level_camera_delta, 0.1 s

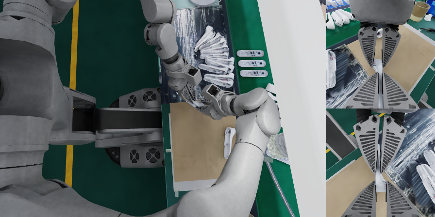R 169 782 176, -28 94 21, 61 0 79, 27. L 127 770 200, 40 82 -41, -61 -9 -79, 9. Base. Camera 845, 0 98 20, 100 0 0

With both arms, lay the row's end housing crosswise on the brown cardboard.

R493502480500511500498 L496499484501511499498 B500500500
